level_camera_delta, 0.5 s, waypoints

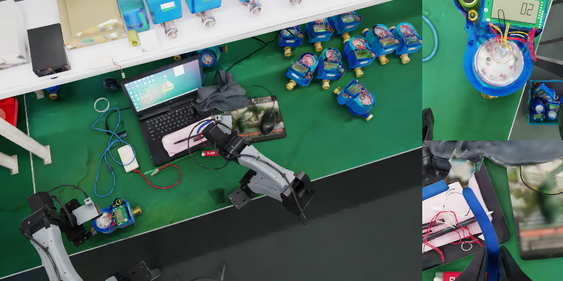R 45 1146 440, -4 78 62, 100 0 7, 11. L -434 1098 91, 22 97 13, 54 -1 -84, 97. Camera 1274, 0 94 34, 100 0 0

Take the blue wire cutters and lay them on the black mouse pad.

R615539537496559498489 L503509505499502499501
